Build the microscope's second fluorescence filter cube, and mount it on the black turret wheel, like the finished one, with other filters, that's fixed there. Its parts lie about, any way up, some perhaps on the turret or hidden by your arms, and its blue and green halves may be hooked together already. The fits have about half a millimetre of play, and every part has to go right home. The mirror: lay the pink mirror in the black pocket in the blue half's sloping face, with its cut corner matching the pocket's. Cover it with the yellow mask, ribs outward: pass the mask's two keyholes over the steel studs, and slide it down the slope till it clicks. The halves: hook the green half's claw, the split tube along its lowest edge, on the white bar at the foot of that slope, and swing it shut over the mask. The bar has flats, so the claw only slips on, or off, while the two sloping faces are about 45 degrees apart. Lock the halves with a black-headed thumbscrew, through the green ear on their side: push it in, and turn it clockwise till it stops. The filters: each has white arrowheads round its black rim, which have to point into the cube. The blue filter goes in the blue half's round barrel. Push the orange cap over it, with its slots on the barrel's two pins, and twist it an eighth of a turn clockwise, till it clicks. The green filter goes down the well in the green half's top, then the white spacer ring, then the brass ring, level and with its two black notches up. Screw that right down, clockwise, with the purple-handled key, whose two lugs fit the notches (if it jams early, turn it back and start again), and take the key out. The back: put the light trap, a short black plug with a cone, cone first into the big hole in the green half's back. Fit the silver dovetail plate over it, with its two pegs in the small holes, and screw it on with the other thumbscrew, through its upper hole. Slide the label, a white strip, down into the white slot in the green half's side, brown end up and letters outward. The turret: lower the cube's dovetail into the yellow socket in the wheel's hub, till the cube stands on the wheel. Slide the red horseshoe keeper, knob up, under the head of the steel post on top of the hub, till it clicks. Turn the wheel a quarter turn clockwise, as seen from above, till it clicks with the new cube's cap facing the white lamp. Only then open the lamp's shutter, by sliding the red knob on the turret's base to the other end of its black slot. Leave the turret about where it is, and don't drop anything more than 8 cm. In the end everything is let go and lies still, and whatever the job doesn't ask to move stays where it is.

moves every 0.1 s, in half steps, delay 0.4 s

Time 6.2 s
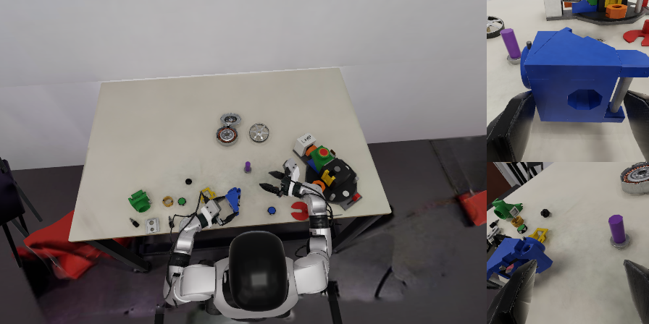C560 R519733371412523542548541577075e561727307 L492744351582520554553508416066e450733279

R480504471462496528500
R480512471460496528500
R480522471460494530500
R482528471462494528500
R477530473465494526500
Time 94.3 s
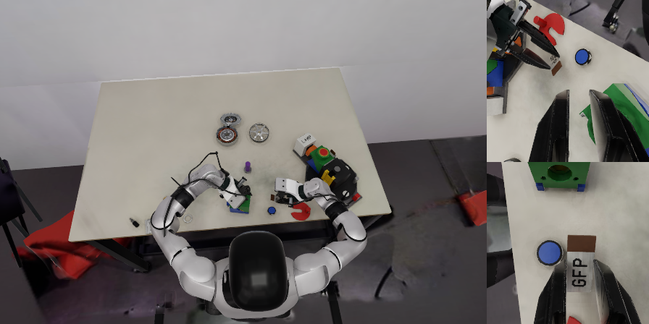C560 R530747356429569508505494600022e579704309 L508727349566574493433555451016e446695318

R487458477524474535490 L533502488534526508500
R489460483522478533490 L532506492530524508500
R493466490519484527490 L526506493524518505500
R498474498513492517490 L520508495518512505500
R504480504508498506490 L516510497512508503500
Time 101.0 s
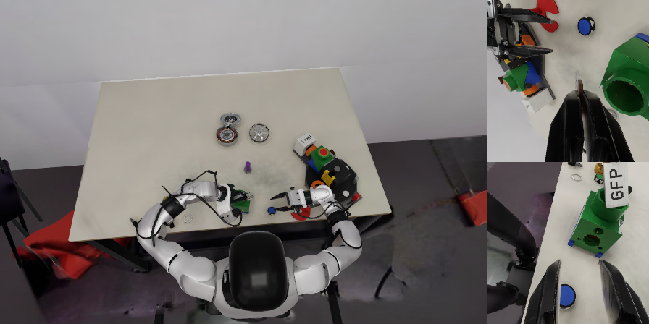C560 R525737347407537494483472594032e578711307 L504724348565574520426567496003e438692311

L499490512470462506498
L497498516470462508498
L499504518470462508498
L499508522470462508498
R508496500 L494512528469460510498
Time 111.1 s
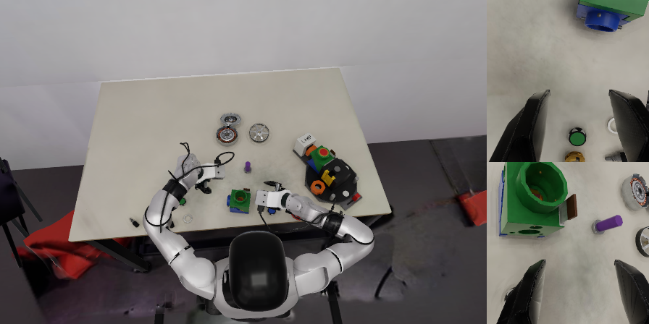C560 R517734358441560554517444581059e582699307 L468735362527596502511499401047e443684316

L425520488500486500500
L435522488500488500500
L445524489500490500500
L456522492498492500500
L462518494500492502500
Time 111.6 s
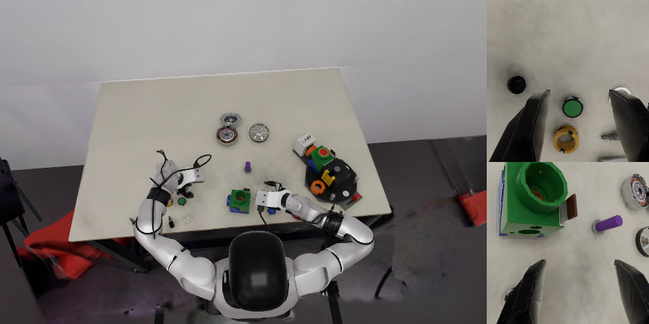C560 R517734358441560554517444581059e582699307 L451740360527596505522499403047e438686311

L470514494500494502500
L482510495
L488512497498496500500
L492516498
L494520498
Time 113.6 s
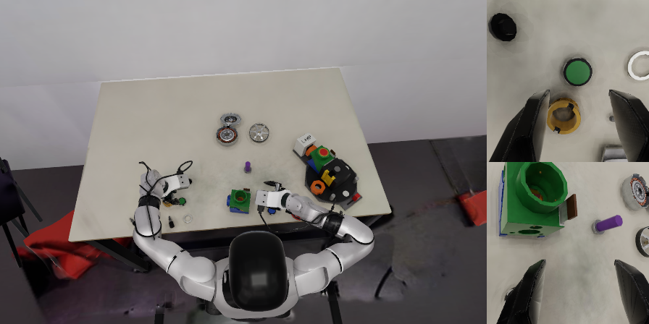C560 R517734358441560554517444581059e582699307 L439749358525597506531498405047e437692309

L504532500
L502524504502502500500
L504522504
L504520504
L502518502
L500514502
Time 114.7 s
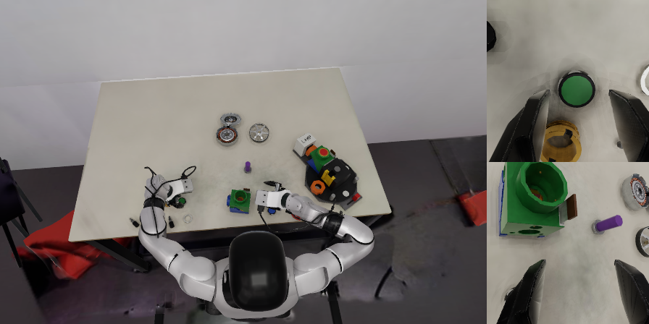C560 R517734358441560554517444581059e582699307 L442759358526596506530498405047e439697311

L498500502502500502471
L496500500502500502471
L496500500500500502482
L496500498500500502487
L496500500500498502487
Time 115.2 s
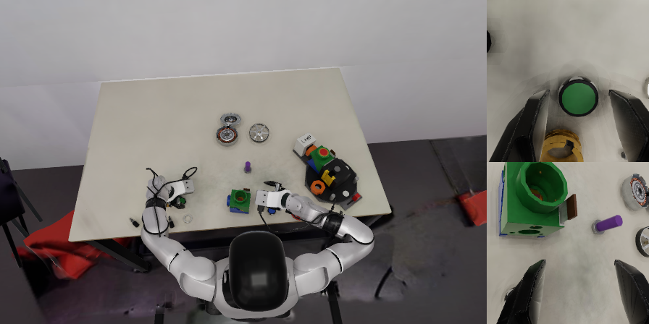C560 R517734358441560554517444581059e582699307 L442761358526596506530498405041e440698312

L498500500500500500487
hold
hold
hold
hold
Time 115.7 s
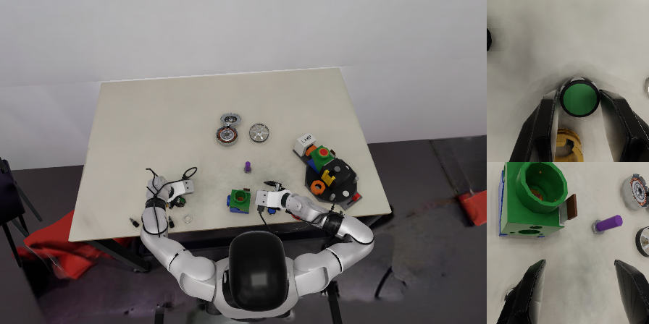C560 R517734358441560554517444581059e582699307 L442761358526596507530498405031e439698312

R518494499 L502494500
R536488496 L502488500
R558480493 L502482500
R567474492 L500478502
R560472493 L500480502
R558470493504496504500 L504470502
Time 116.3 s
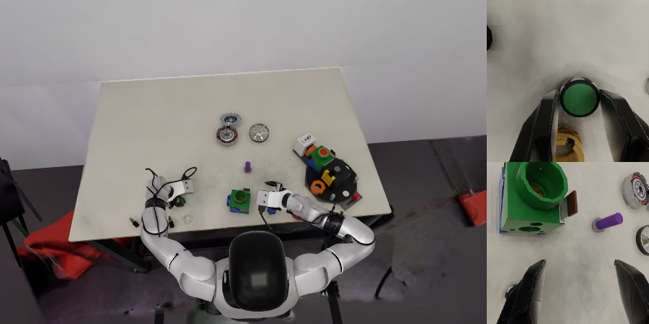C560 R521734358442561554517444581059e583697305 L442760358526596506530498405031e439697311

R564470493502496504500 L508458502
R554474497 L510460503
R538476498 L530456500500502500490
R530482498 L546448499500504500490
R532488498 L552446497
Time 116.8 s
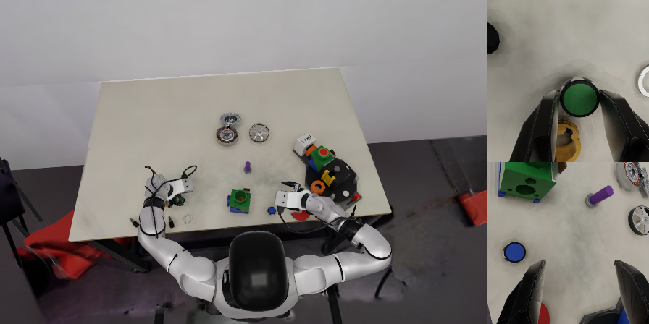C560 R536730356442561554516444581059e588688295 L442755358525597507530499405031e438694310

R518490501 L560454495498506498490
R508494502 L566456496
R506498502 L568456496500504498490
R504498502 L574458496500506498490
R504498502 L578458496502506498490
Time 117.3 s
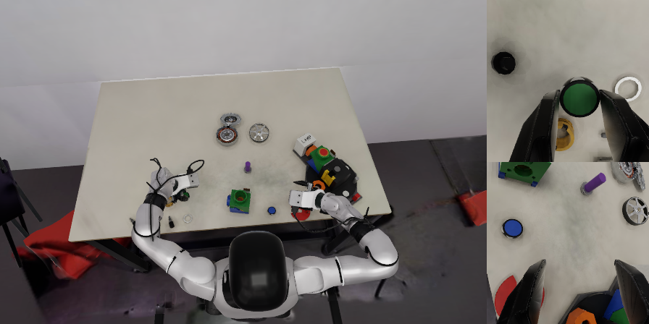C560 R543726355440560553515444581059e588683290 L450745358525597506528499404031e437688310

L576460498502506498490
L578464498502506498490
L582466498502506498490
L578468498502506498490
L578472498502506498490
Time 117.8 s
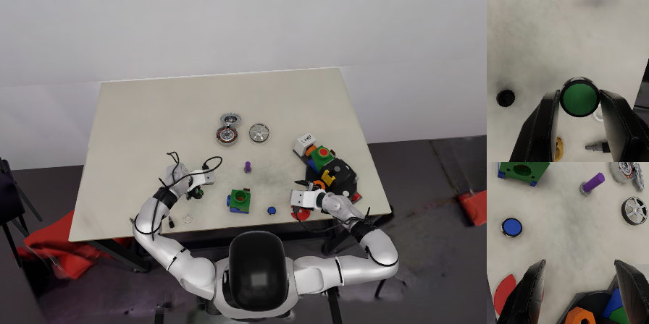C560 R543726356440560553516444581059e588683290 L465736357525597504523498403031e440683312

L582474498502506498490
L580476498502506498490
L570484500e541506526
L558492501502502498490e535510522
L548492505
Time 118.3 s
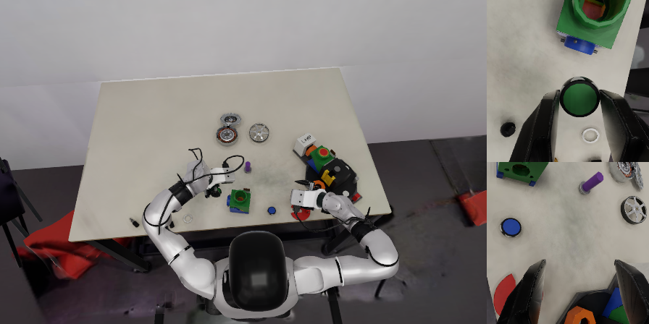C560 R543726356440560553516444581059e588683290 L480732356525597503519498402031e446681317

L536492506504502498490
L530492506
L520492507
L516496507
L512502507
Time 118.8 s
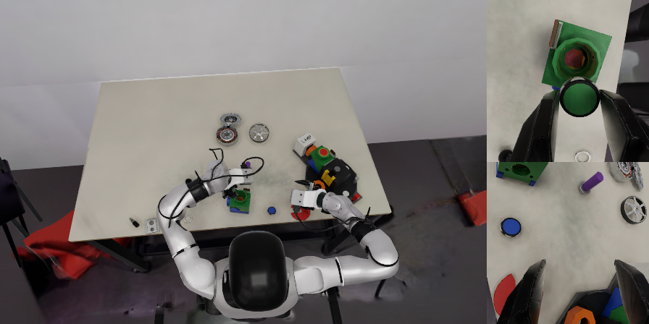C560 R543726356440560553516444581059e588683290 L494731354526597500515496401031e454682322

L514506505
L512508503
L514508503502502498490
L512506503
L510500503
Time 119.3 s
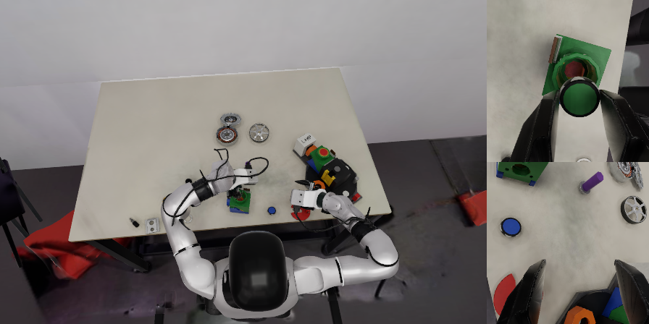C560 R543726356440560553516444581059e588683290 L497732355526597501515497401031e456682323

L506496504
L506496504
L506496504
L506496502
L504496504
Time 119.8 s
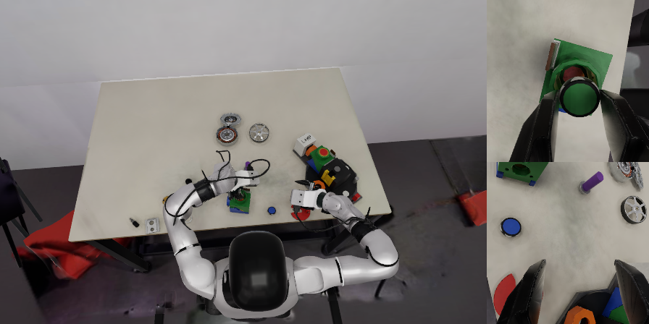C560 R543726356440560553516444581059e588683290 L498734355526597501514497401031e457684324

L502496502
hold
hold
hold
hold
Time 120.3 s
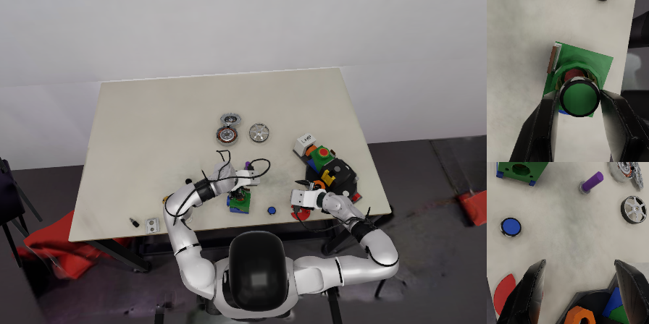C560 R543726356440560553516444581059e588683290 L499734355526596501514497401031e457684324

L500506500
L502512502500500502490
L502516502
L502516500
L496516502
L498514500
L498514500
L500510500
L500506500
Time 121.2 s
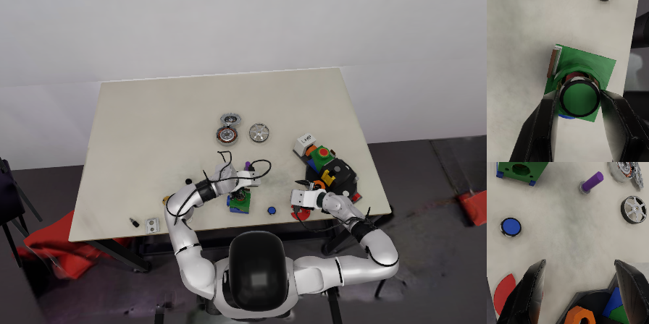C560 R543726356440560553516444581059e588683290 L499736355526597501514498401031e458685324

hold
hold
hold
hold
L498502500500498502514
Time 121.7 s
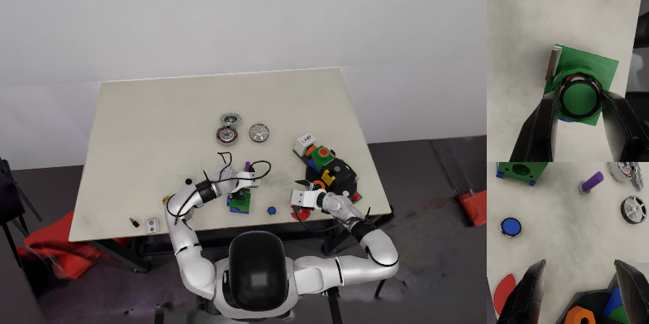C560 R543726356440560553516444581059e588683290 L499737355526597502513498401031e458686324

L500502500500500502508
L500502498498500502505
L498500500
hold
hold
hold
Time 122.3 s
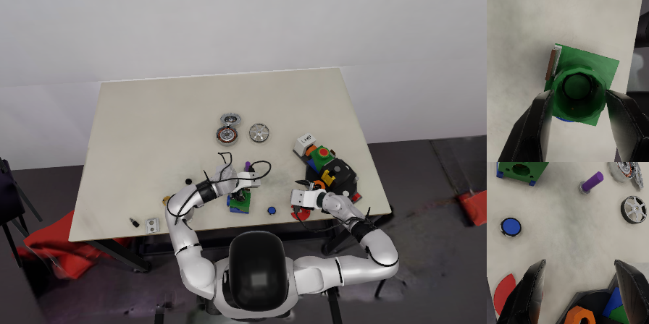C560 R543726356440560553516444581059e588683290 L499738356525597502514498401039e458686324

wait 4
L498494500
L496486500
L494476500
L494468500
L486460495502500500500
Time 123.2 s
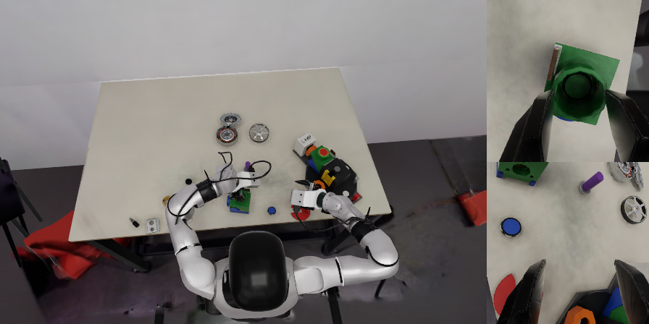C560 R543726356440560553516444581059e588683290 L499738356525597501514497401039e458685324

L480454491500498502500
L457472484498498504509
L437496479498496506509
L435510476498498508506
L439518475498500508500
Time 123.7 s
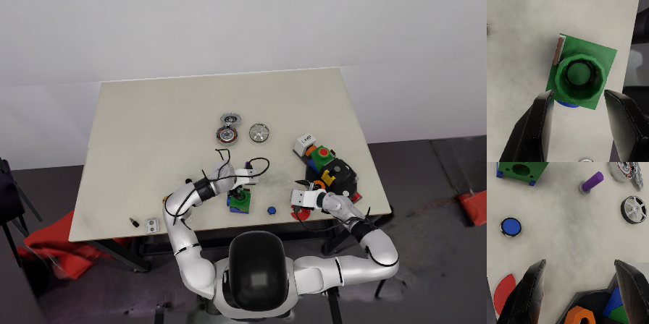C560 R543726356440560553516444581059e588683290 L495731356523597502516499401039e455682323

L437524475497500510500
L433526478497498510500
L433526478499498510500
L431528478499498510500
L433528478499498510500
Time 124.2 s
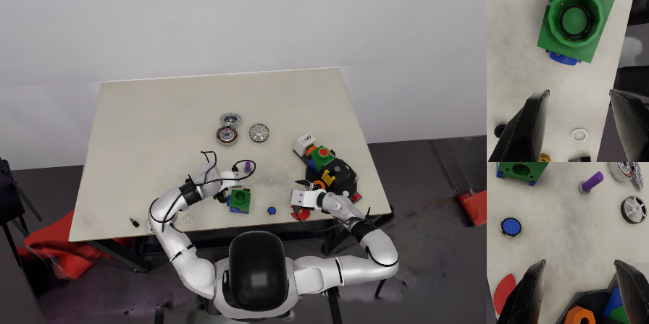C560 R543726356440560553516444581059e588683290 L481732351517599501520497402048e447680318

L435528480499498510500
L431528480499498510500
L433528480500498508500
L443530483500498508500
L457530486
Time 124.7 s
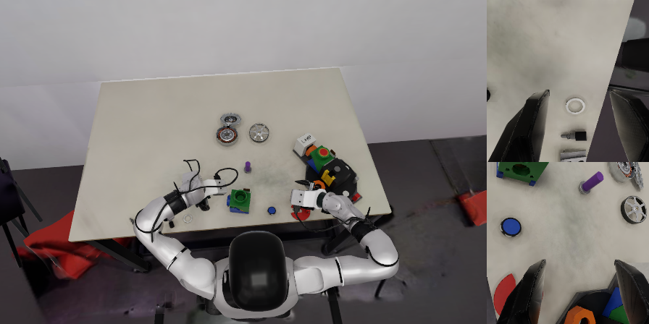C560 R543726356440560553516444581059e588683290 L465738346509600500524498403048e439681311

L466526490500500504500
L472520492500500504500
L478516495
L482518497
L488518497
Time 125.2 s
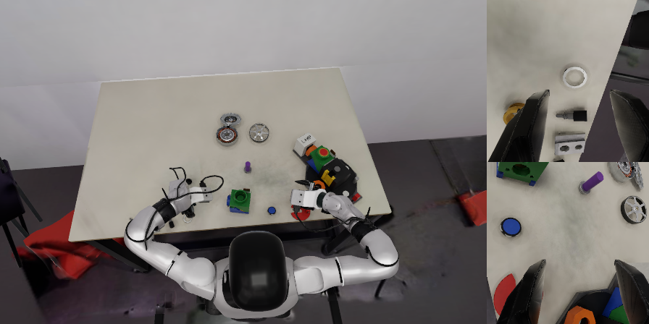C560 R543726356440560553516444581059e588683290 L453744342503600499527498404048e434683305

L494518500500500502500
L496516500
L494518500
L494516498
L498510500
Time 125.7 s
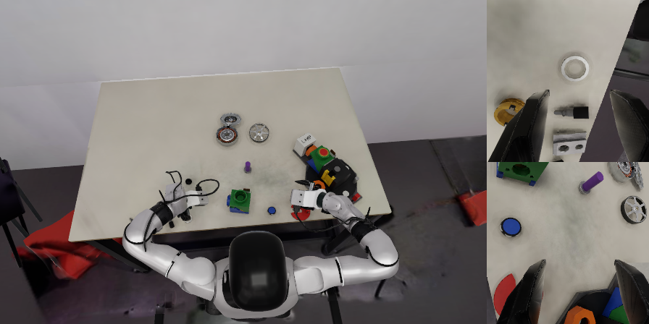C560 R543726356440560553516444581059e588683290 L449748342501600498527498404048e433684304

L502504500
hold
hold
hold
L500520500
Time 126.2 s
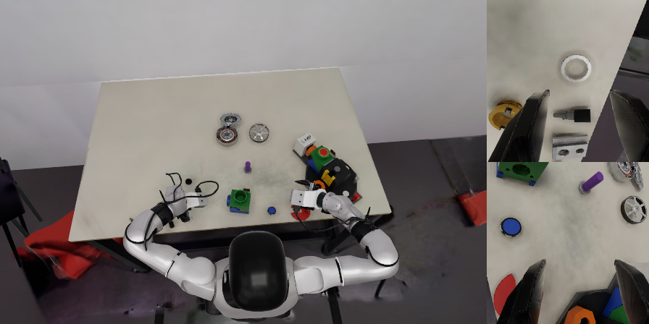C560 R543726356440560553516444581059e588683290 L449750342501600498527498404048e433685304

L500534502
L500532504
L500524504
L500522502
L500524500
L500520500
L500516500
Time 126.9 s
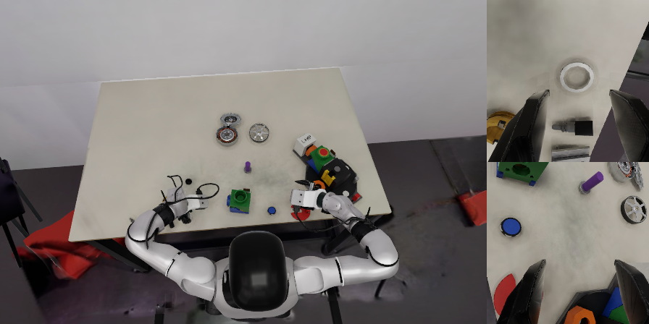C560 R543726356440560553516444581059e588683290 L449756342501600498527498404048e434688305

L500514500
L500516500
L500516498
L498512498
L498506498
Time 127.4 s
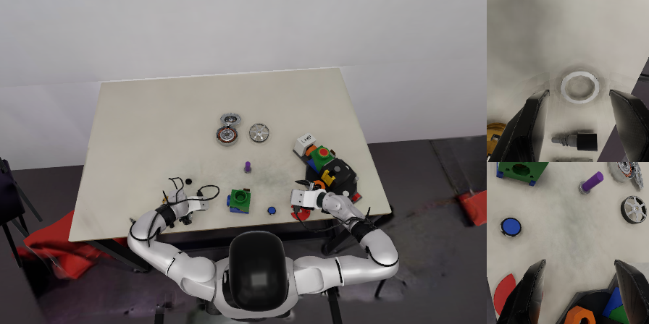C560 R543726356440560553516444581059e588683290 L449760342501600499526499404048e434690306

L500504498500498500470
L500504498498498500470
L500504494496498500482
L500502494498500500487
L500502494498500500487
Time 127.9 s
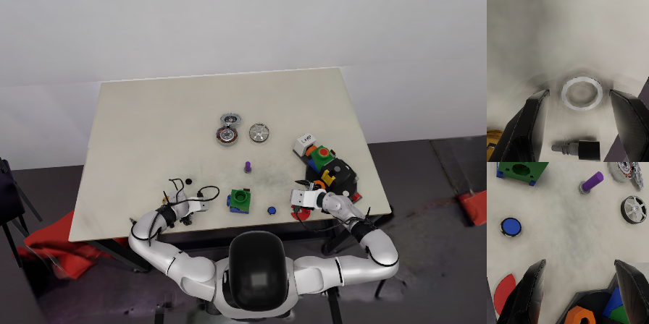C560 R543726356440560553516444581059e588683290 L448762343501600500527500404036e434691306

L500502496498500500487
L498502496
L498502496
L500502496
L500502496
L500502496
L500502496
L500502496
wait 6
L498496498
L500490498
L500484496
L500476502
L505456510
L513438515506502498490
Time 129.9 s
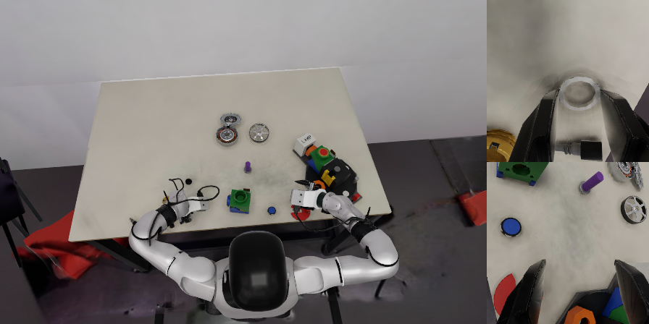C560 R543726356440560553516444581059e588683290 L448762342500600498527498404032e434690306

L541420520506504498490
L567410528506506500490
L592412533504508500490
L600418531504506500490
L591434529504504500490
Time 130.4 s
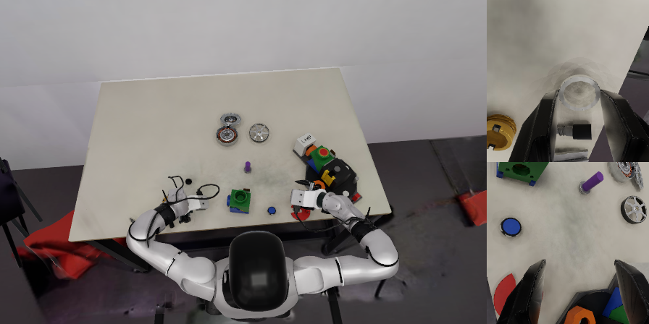C560 R543726356440560553516444581059e588683290 L450753342500600497527497404032e436687307

L581444528504502498490
L573452528504502498490
L549464525506500498490
L551468525506500498490
L560468529506502498490
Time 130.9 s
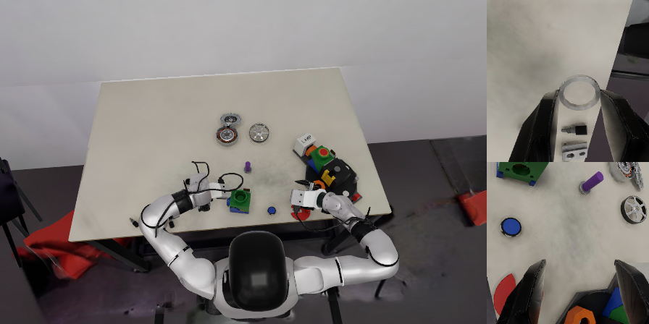C560 R543726356440560553516444581059e588683290 L471739346500600496519496402032e445681316

L578462532508506498490
L551470527508502498490
L545478526508500498490
L545484526506500498490
L551484529508502498490
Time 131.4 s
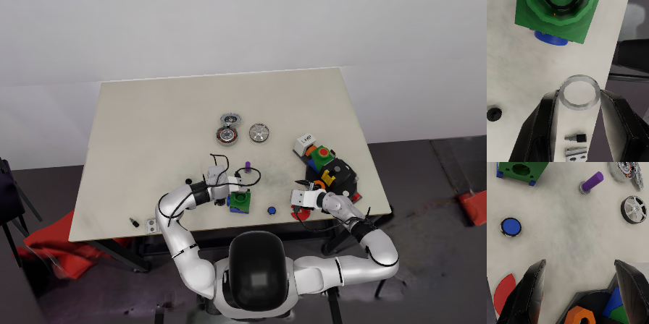C560 R543726356440560553516444581059e588683290 L484734350499600496516496401032e456679322

L539484528508502498490
L533484524508502498490
L521484519508502498490
L513490517508500498490
L509496517510500499490
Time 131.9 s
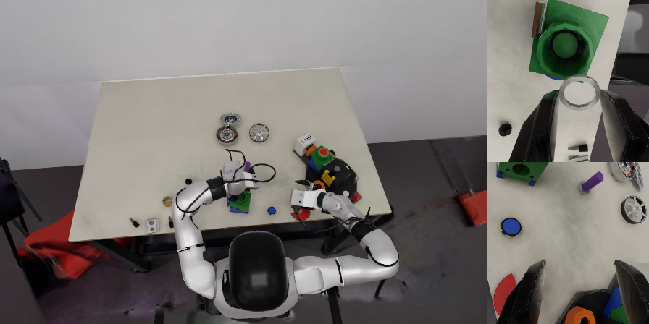C560 R543726356440560553516444581059e588683290 L493733352499600495515495401032e465678325

L511500517508500498490
L511502517508502498490
L511502517508502498490
L511502517508502498490
L509496515508500498490
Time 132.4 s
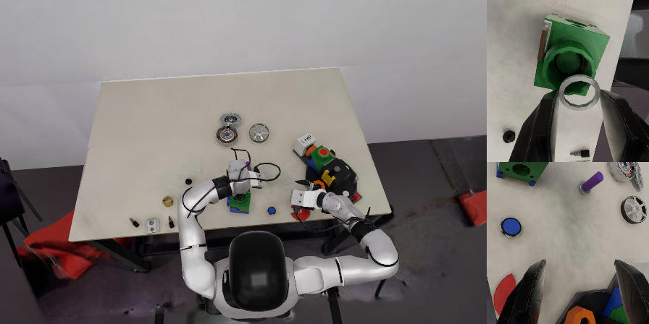C560 R543726356440560553516444581059e588683290 L497734353500600495515495401032e468680326

L507490514508500498490
L505488512508500498490
L505488512508502500490
L505488512508502500490
L503488512506502500490
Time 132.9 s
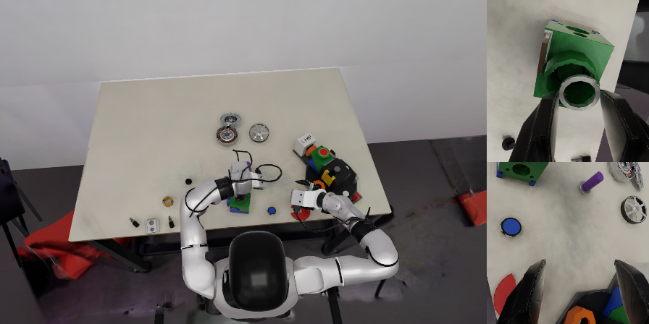C560 R543726356440560553516444581059e588683290 L498737354500600496514496401032e470681326

L501488510
L502492508
L502496502
hold
hold
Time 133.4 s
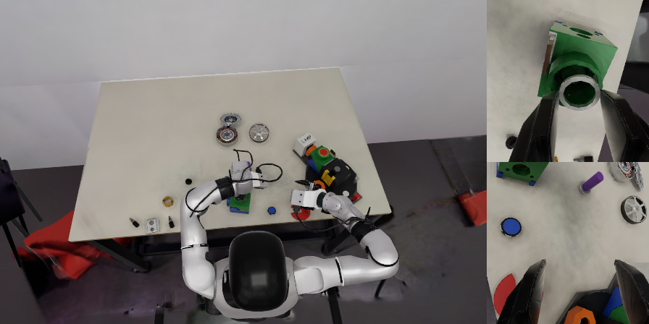C560 R543726356440560553516444581059e588683290 L498736355500600498514498401031e470681326

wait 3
L500506500
L500512500
L500514500500500502490
L498514500
L498512500
L496510502
L496506502
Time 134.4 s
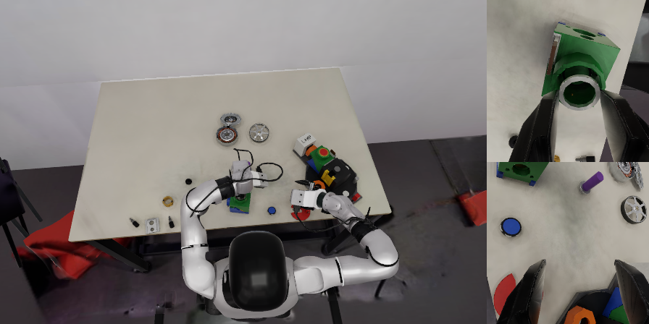C560 R543726356440560553516444581059e588683290 L498736355499600499513499401031e470681326

L498504500
L496504500
L496504500
hold
hold
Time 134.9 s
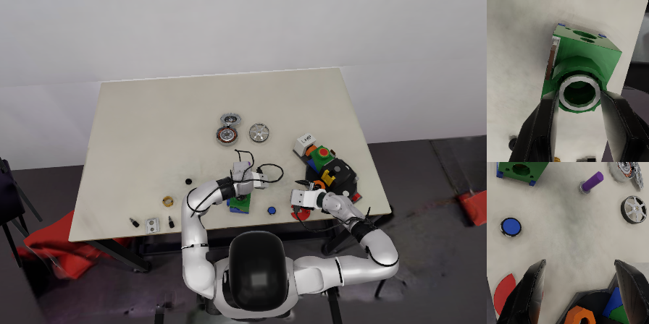C560 R543726356440560553516444581059e588683290 L499737355499600499513499401031e470682327

L498502500500498500514
L498500500500498500508
L500500500500500500505
hold
hold
hold
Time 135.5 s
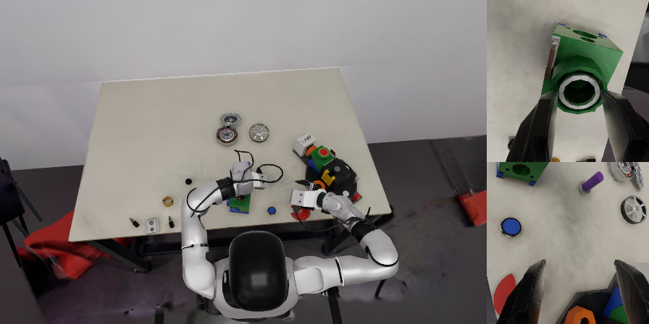C560 R543726356440560553516444581059e588683290 L498738355499600499514499401041e470682327

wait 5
L500492500
L500484500
L500474500
L500472498
L488464497498498500500
L474458497498496500500
L450472497498494500514
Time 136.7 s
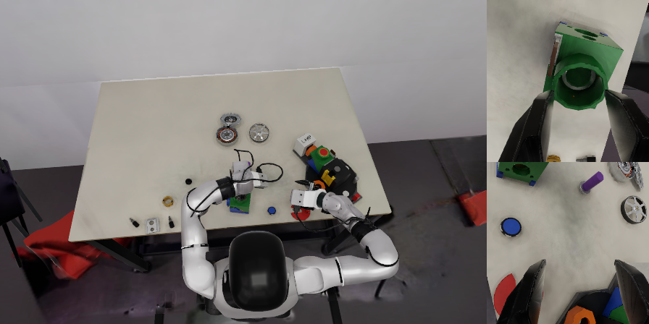C560 R543726356440560553516444581059e588683290 L498735356499600499514500401040e470680326

L432494496498492500514
L422506496496492498508
L422514496496494498500
L424518498498496500500
L424522500500496500500
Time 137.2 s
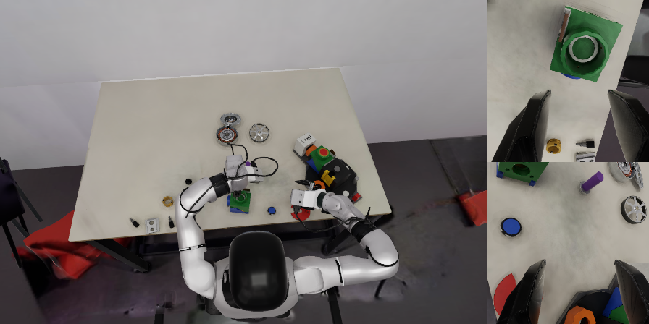C560 R543726356440560553516444581059e588683290 L490728356499600500519500402052e464676324

L450516501
L448516501500498500500
L440516503500496500500
L420520502500492500500
L448514503
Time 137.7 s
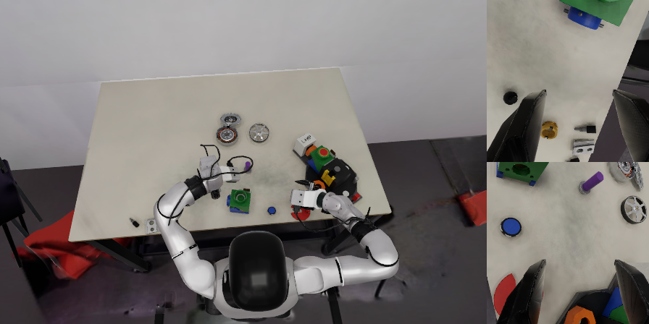C560 R543726356440560553516444581059e588683290 L474731356500600499525499403053e452677320

L448514503500496500500
L440516503498496500500
L420520502498492500500
L446514501
L446512503500496500500
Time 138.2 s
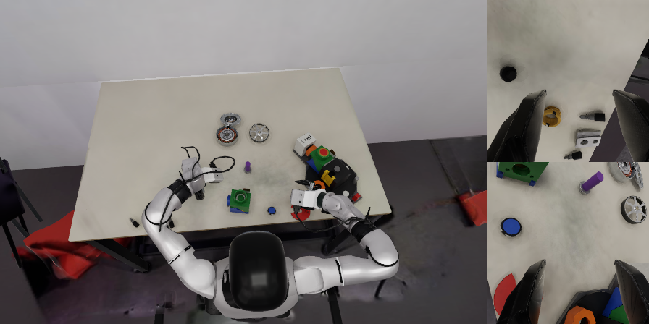C560 R543726356440560553516444581059e588683290 L461734357500600499528499404053e445679316

L438516503500494500500
L418520502500490500500
L442512501
L450514501500496498500
L454520501500496498500
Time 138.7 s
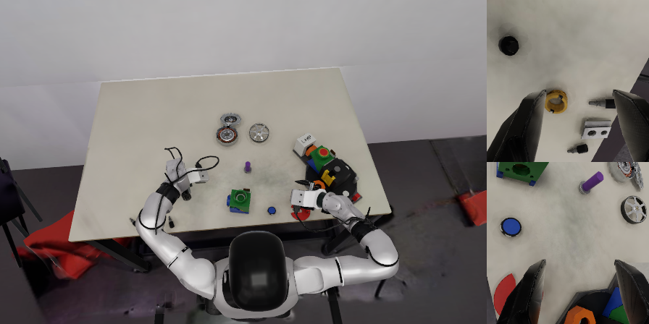C560 R543726356440560553516444581059e588683290 L446738357500600499533499406053e441681313

L450524499
L460518502500496500500
L470514502
L482510501
L488512499500498500500
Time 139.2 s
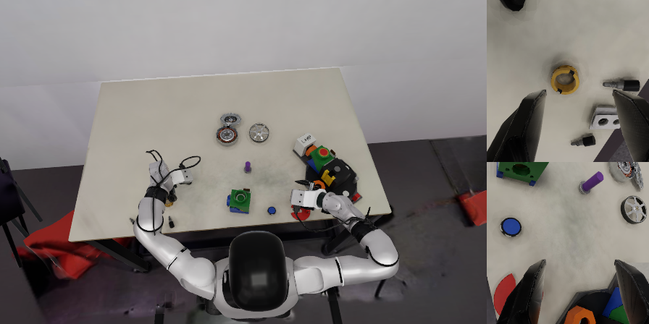C560 R543726356440560553516444581059e588683290 L434741357501600499538499407053e439684312

L492516500
L494520500
L494518500
L494518500500498498500
L494518500
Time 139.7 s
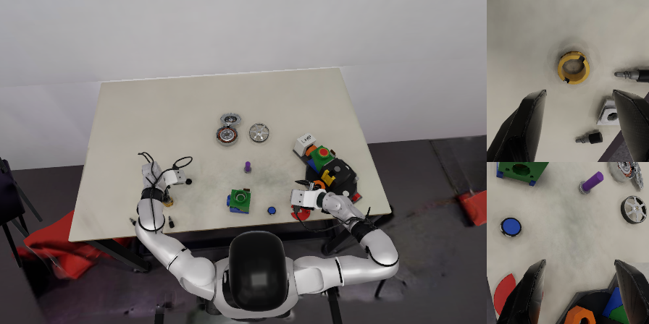C560 R543726356440560553516444581059e588683290 L430744357501600499538499408053e439687312

L496514500
L498508500
L502504500e506494504
L502504500e506494504
L500504496
